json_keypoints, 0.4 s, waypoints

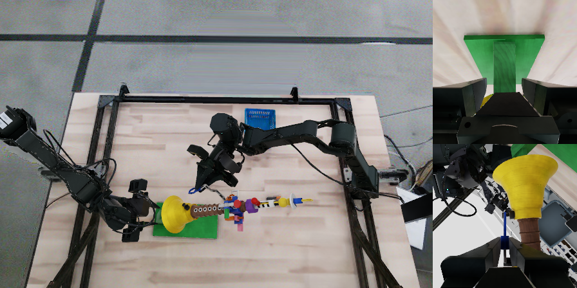R -42 76 187, -85 52 -8, -30 -61 -73, 10. L -100 222 69, -2 -70 -71, 100 -4 1, 46. Camera -296 25 1045, 42 0 -91, 1 -100 0
{"right": {"points": [60.5, 14.2, 196.1, -37.3, 85.4, 197.8, -46.4, 66.9, 175.4]}, "left": {"points": [-97.2, 306.1, 154.2, -66.7, 220.6, 69.0, -132.9, 223.2, 68.5]}}

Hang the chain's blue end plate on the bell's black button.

{"right": {"points": [52.7, 28.2, 199.0, -49.2, 92.4, 199.4, -54.8, 80.4, 184.4]}, "left": {"points": [-97.5, 312.5, 161.0, -66.3, 227.2, 75.6, -134.0, 229.5, 75.4]}}
